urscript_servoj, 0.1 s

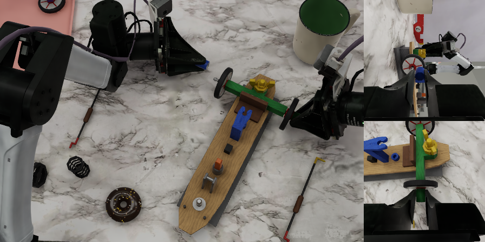R joints 2 88 36 -3 -53 -39, 300 -179 66, 34 80 -49, 87 -46 -15, 18. L joints -17 140 75 58 70 -82, 414 12 86, 7 -100 -4, -2 -4 100, 18. Camera 1 -1 697, 41 6 -91, 4 -100 -5
servoj([0.0408, 1.5345, 0.6364, -0.0505, -0.9171, -0.6789]) # right
rq_move(202) # right
servoj([-0.2998, 2.4437, 1.3064, 1.0112, 1.2272, -1.4228]) # left
rq_move(203) # left

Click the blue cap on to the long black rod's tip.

rq_move(241) # right
servoj([-0.3036, 2.4985, 1.3030, 1.0137, 1.2514, -1.4161]) # left
rq_move(247) # left
